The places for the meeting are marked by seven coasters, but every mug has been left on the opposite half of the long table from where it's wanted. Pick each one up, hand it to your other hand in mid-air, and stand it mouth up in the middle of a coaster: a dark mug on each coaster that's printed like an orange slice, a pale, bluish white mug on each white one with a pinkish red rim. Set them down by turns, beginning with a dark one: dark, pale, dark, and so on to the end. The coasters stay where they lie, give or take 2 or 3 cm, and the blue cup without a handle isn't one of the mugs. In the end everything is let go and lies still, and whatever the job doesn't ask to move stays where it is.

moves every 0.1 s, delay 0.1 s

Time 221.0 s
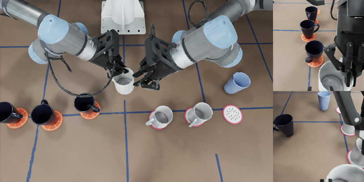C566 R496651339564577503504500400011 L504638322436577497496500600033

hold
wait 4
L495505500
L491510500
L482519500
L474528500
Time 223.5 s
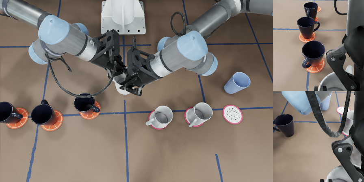C566 R497651339564577503505500400011 L491651322436577497495500600012

R500500500500500500524
R500499500500500500524
R496493499500500500519
R493486499
R484470498
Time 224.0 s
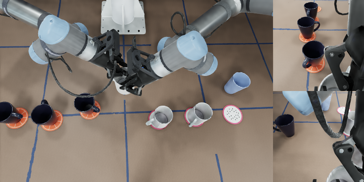C566 R497651340564577504505500400035 L491651322436577497495500600011

R475457496
R470456496505501500500 L507500499500499500490
R467459496509501501500 L515500498500497500490
R472472496512501501500 L535500495500493500490
R477483496514501501500 L553499492500489500490
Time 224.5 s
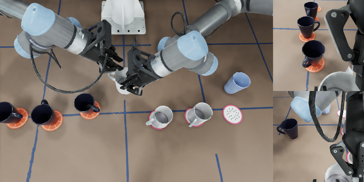C566 R490640340564576506505504400034 L493651322436577497494500600011

R484492497511501501500 L574498488500484500490
R490497497507501501500 L590497486500481500490
R495498497504500500500 L602497485500478500490
R497499497 L608497485500477500490
R498499497 L612496485499476500490
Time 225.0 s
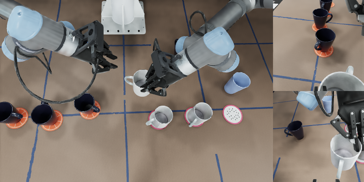C566 R486637339564576514505514401034 L514651319438577487478499598011

R498499497 L613496485499476500490
R499499497 L614496485499476500490
R499499498 L614496485499476501490
L614496484500476501490
L614496484500476501490
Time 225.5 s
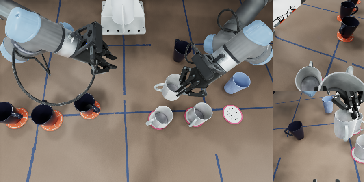C566 R485637339564576514505515401034 L548651314443577471455500589011

L615496485500476500490
L615497485500476500490
L615497485499476500490
L615497485499476500490
L615497485499476500490
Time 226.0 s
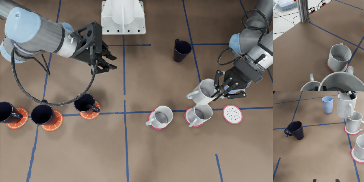C566 R485637338564576514505514401034 L582650309451577458434500576011

L616499485500476500490
L613509486500477500490
L609519486500477500490
L594538488500480500490
L580554490500483500490
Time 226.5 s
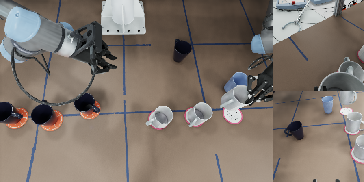C566 R485637339564576514505514401034 L615652305463577448418500558011

L558563493500488500490
L540567496499492500490
L523559498500495500490
L511548499
L505533500
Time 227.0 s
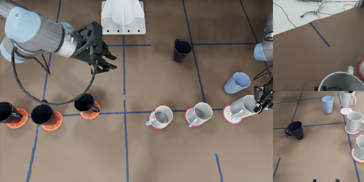C566 R485637339564576514505514401034 L632669302470577444412500547011

L502520500
L501511500
L500505500
L500502500
hold
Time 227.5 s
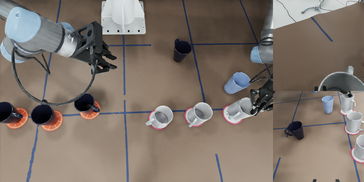C566 R485637339564576514505514401034 L633675303470577443411500546011

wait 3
L500504499499500499490
L499508499497500499490
L499512499497501499490
L499514500496501499490
L499513500497500499490
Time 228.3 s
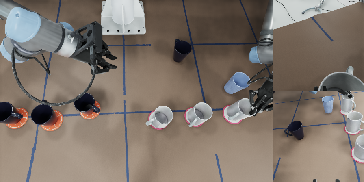C566 R485637339564576514505514401034 L633677302471576442411501546011

L500511500
L500508500498500499523
L500506500499500499523
L500504500499500500523
L500502500500500500523
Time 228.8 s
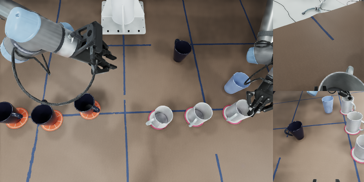C566 R485637339564576514505514401034 L633680302471575440411503546016

L501495501500500500513
L501487502
L502470504
L503456507
L495451518500499499500
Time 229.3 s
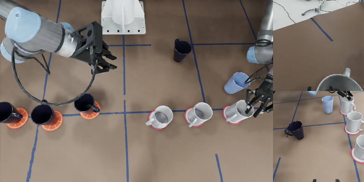C566 R485637339564576514505514401034 L633677303471575440411503546033

L487451528500497499500
L471460546500495498500
L457468560500493498500
L445480572500492498500
L438487580500491497500
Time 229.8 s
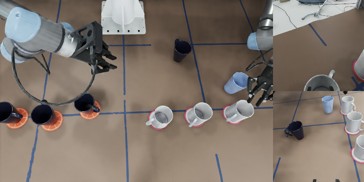C566 R485637339564576514505514401034 L627665312474575439410504543033

L434492583500490497500
L432495585500490497500
L432496586500490497500
L432497586500490497500
L432498587500490497500
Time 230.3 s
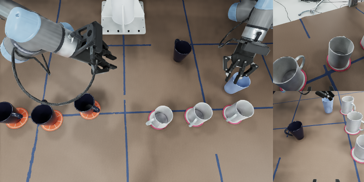C566 R485637339564576514505514401034 L606663337482575437406507534033

L432498587500490497500
L431498586500490497500
L431498586500490496500
L431498586500490496500
L431498586500490496500
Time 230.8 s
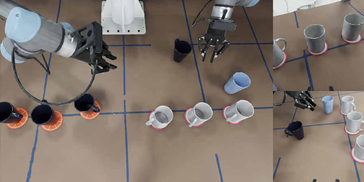C566 R485637339564576514505514401034 L585663363492576436403510523033

L432501585500491497500
L433503583499491497500
L441509573499492498500
L448514564499493498500
L462518547499495499500
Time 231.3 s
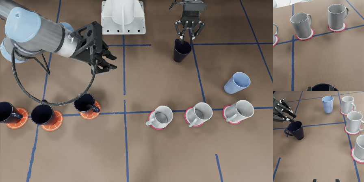C566 R485637339564576514505514401034 L565664387501576435402513513033

L474520533500497499500
L485516520
L492511511
L496507505
L499503502
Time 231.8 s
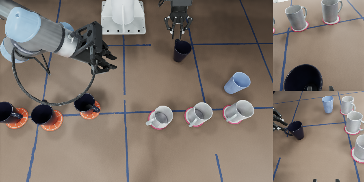C566 R485637339564576514505514401034 L557669397504576435401514510033

L500502501
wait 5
L500506495
L501512489
L501521482
L502528476
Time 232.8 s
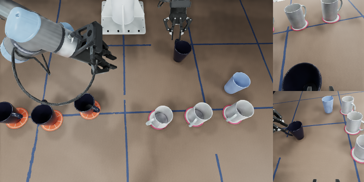C566 R485637339564576514505514401034 L557671397504576435402514510033

L502529475
L502528476
L501523480
L501518483
L500511489500500500466
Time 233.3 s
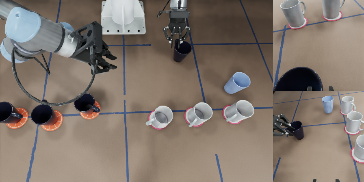C566 R485637339564576514505514401034 L558679390504576435402514510033

L500505493500500500466
L500501496500500500466
L500498498
L500498499500500500481
L500498499500500500489
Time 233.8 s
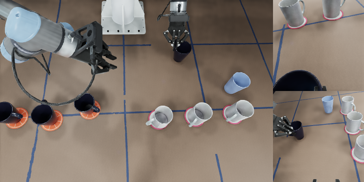C566 R485637339564576514505514401034 L558681388504576435402514510010

L500498499500500500489
L500498499500500500489
L500498499
hold
hold
hold
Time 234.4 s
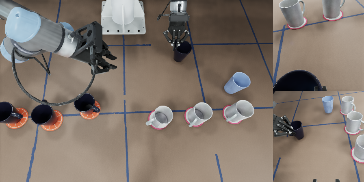C566 R485637339564576514505514401034 L558681388504576435402514510010

L500494500
L500487500
L496477498500502500490
L491468496500505500490
L475464489500515500490
L460462482500524500490
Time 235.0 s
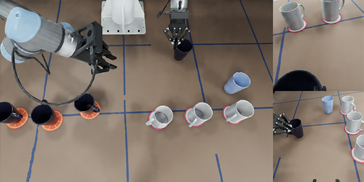C566 R485637339564576514505514401034 L557676388503576435402514512010

L444464475500534501490
L432466470499541501490
L424469467499546501490
L421471466499548501490
L419472465499550501490
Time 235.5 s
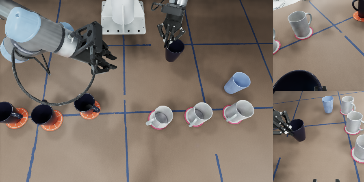C566 R485637339564576514505514401034 L540666380481577439412514545010

L418473465499550501490
L417473464499551501490
L417473465499551501490
L419474465499550501490
L421474466499549501490
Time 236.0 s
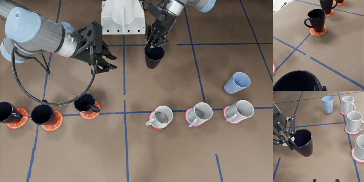C566 R485637339564576514505514401034 L516658370453577456445513583010

L430476470499544501490
L438478473499539501490
L451483479499530501490
L462487484499523500490
L475491489499515500490
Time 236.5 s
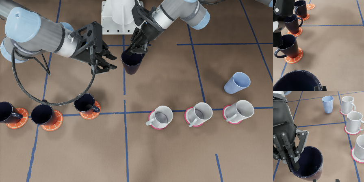C566 R485637339564576514505514401034 L496652361438576480485514598010

L485495493500509500490
L492497496500505500490
L496499498
L498500499
hold
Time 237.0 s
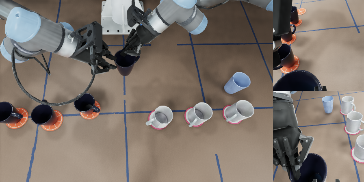C566 R485637339564576514505514401034 L491650359436576486496514599010

hold
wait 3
R505505501
R509510502
R518519504
R526528507
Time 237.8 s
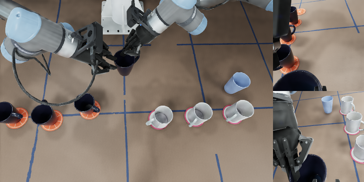C566 R486638338564576514505514401034 L491650359436576487496514599010

R528531507
R529532507
R525528507
R522525506
R518520506
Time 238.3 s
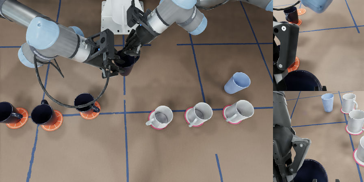C566 R494646340564576514505514401034 L491650359436576487496514599010

R515516505
R510511504500500500466
R506507503500500500466
R504504503500500500466
R502503502
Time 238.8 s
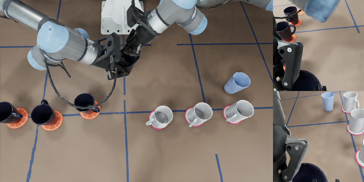C566 R497650340564576514504514401029 L491650359436576487496514599010

R501502502500500500477
R501501502500500500490
R501501502500500500490
R501501501500500500490
R500500501 L499499500500500500523
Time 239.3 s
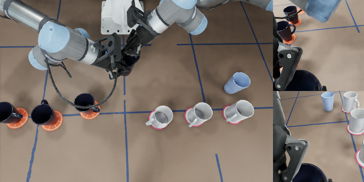C566 R498650341564576513504514401011 L491650359437576487496514599010

L499498500500500500523
L499498500500500501523
L499498500500500501523
L502493501500500500514
L505489501
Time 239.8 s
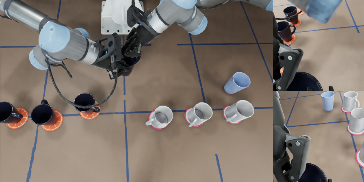C566 R498650341564576513504514401010 L491650359436576487496514599033

L513475502
L521463503
R492500498500501500491 L533452506
R484500496500503500491 L543445510
R464500490500506500491 L547449512
